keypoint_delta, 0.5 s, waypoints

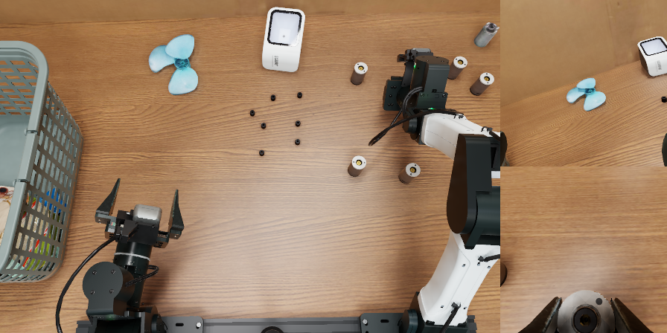R 310 857 498, 4 67 74, 100 0 -5, 30. L -204 706 206, 12 5 99, 95 30 -13, 94. Camera 902, -3 94 33, 100 4 0

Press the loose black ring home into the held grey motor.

R485458476496504494472504502 L503503505475491498551516496
